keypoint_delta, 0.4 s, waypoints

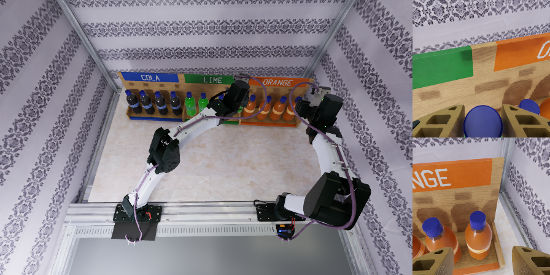R 427 612 512, 19 42 89, 98 -1 -21, 47. L 149 618 598, 34 37 87, 93 -2 -36, 29. Camera 848, -1 87 49, 100 1 0

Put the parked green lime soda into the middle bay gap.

R500498500496498503505498501 L491533530469504511522503489
